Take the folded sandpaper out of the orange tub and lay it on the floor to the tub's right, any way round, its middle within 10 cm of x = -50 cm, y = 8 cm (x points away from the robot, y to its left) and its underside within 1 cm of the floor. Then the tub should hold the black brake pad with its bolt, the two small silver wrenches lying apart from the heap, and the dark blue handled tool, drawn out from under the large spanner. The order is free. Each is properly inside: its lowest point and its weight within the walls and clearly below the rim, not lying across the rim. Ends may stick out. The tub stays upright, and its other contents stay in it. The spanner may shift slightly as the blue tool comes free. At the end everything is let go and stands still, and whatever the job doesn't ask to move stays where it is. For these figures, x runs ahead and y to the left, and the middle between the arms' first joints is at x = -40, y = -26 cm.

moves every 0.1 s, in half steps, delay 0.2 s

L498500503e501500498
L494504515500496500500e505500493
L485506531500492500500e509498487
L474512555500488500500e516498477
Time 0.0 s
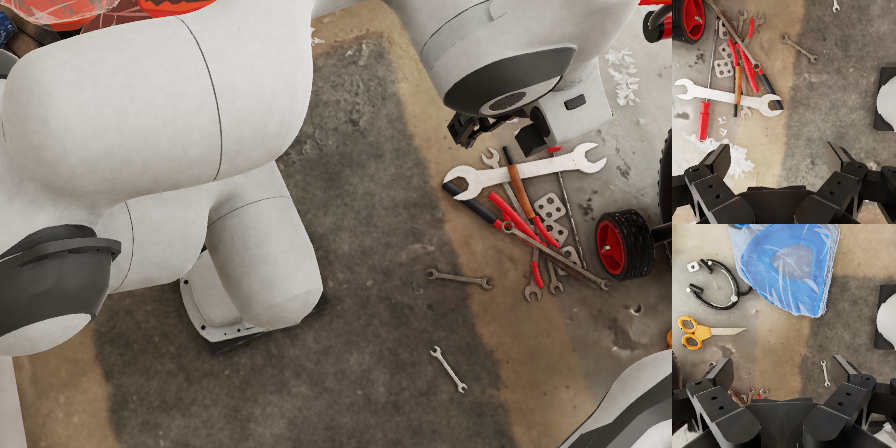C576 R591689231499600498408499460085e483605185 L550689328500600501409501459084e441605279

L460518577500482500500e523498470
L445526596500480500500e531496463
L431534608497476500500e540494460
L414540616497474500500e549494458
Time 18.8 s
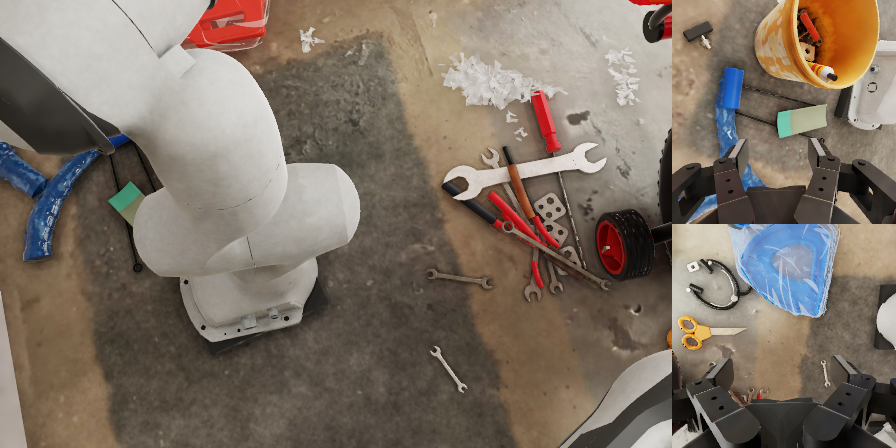C576 R591689231499600498408499460085e483605185 L400728348532589468568455442054e457600311

L531492529492428536500
L533492530492428536500
L533494530493426534500
L534494531494426533500
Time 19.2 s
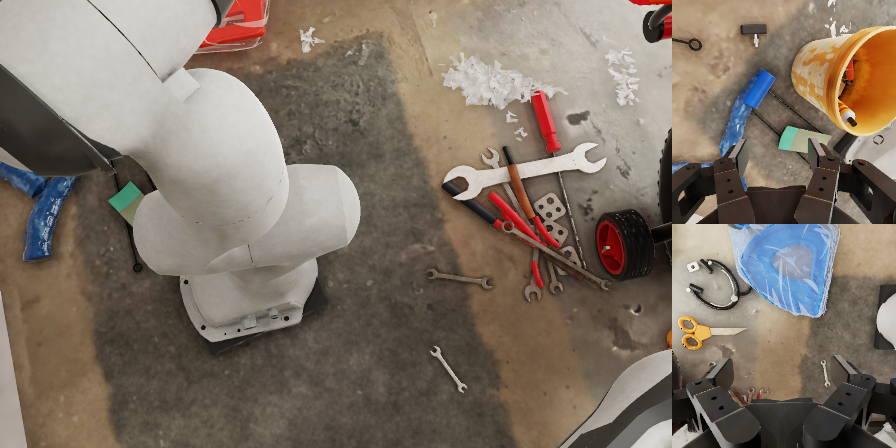C576 R591689231499600498408499460085e483605185 L401728356524594475593470480054e459599307

L534496531497426529500
L533496530498424530500
L533496530499424529500
L533496530500424527500
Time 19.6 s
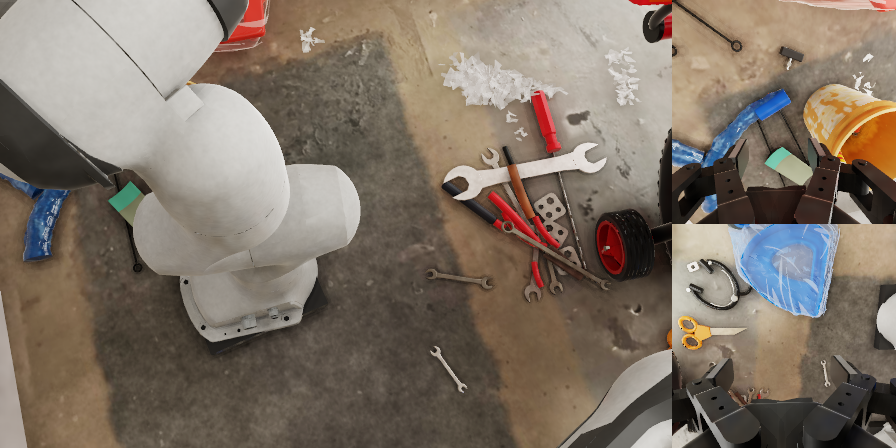C576 R591689231499600498408499460085e483605185 L403729363518597482597486518054e460598305

L533496530503422524500
L531496529503422524500
L529500528504422522500
L529502528505422521500
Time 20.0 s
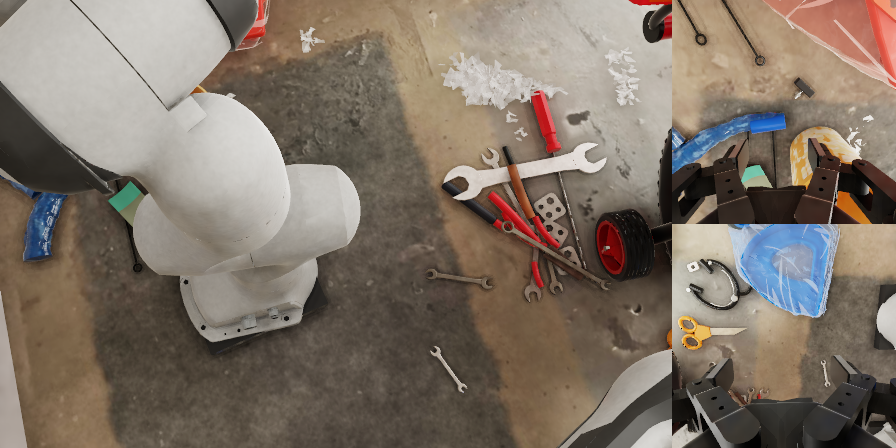C576 R591689231499600498408499460085e483605185 L406730370511599488583497555054e461598304

L528510527508420520500
L526518528509420519500
L526542526510424514500
L524564522508430513500
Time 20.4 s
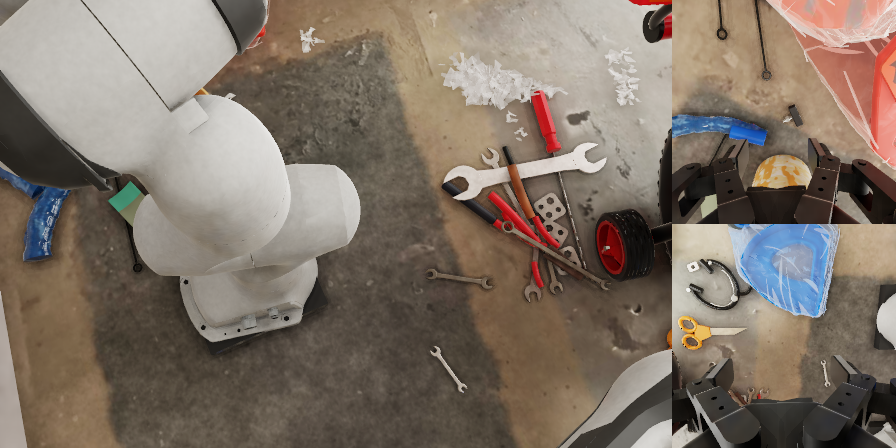C576 R591689231499600498408499460085e483605185 L408732377504600496554501584054e462598306

L518576510504450508500
L513580502500470503500
L510558497497484500500
L508534496497490500500
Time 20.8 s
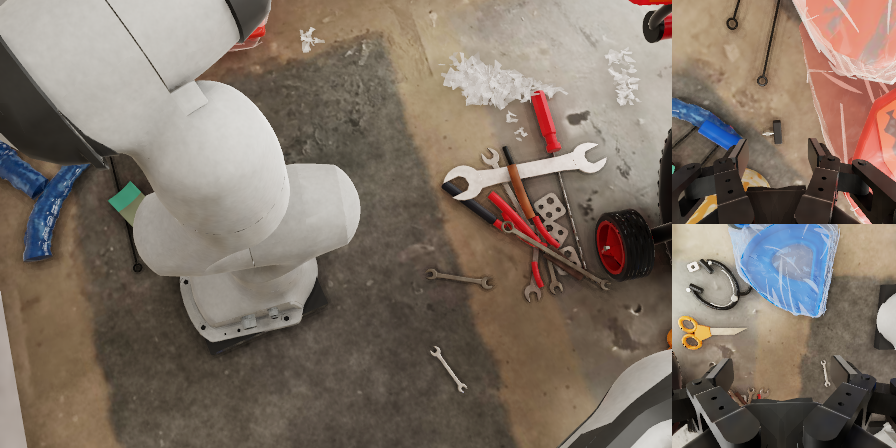C576 R591689231499600498408499460085e483605185 L410740380500600501534499594054e462599310

L508514499
L510500502
L510496502
L510496502
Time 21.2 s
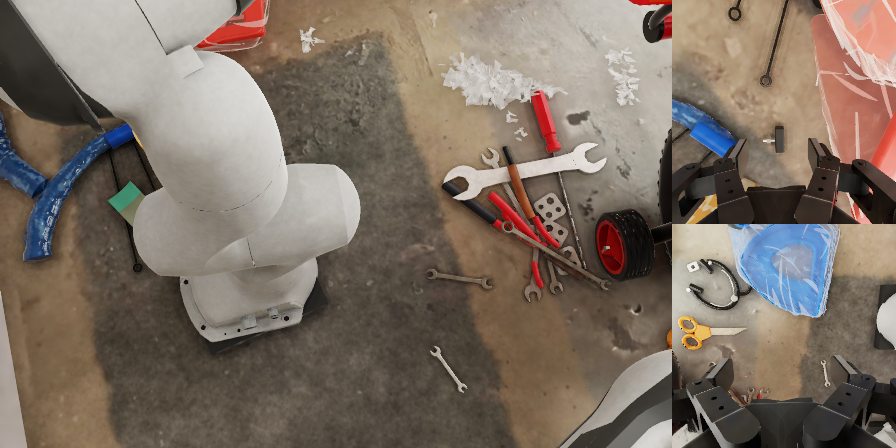C576 R591689231499600498408499460085e483605185 L410744379499600500532501595054e461600316

L510496502
L508496499
L505496496
L503496495
